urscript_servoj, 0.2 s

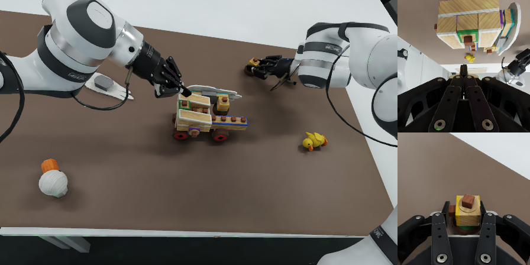R joints -11 34 8 -102 90 140 -128, 754 -324 42, 55 66 -51, 77 -64 0, 43. L joints -20 4 -17 -122 -67 131 -73, 451 -49 197, -10 -80 -60, 99 -12 -1, 0. Camera 8 11 714, 52 -15 -84, -2 -99 16
servoj([-0.1848, 0.5963, 0.1469, -1.7820, 1.5702, 2.4414, -2.2346]) # right
rq_move(129) # right
servoj([-0.3520, 0.0717, -0.3045, -2.1227, -1.1631, 2.2785, -1.2720]) # left
rq_move(255) # left

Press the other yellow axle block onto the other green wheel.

servoj([-0.1853, 0.6288, 0.1446, -1.7767, 1.5716, 2.4425, -2.2613]) # right
rq_move(245) # right
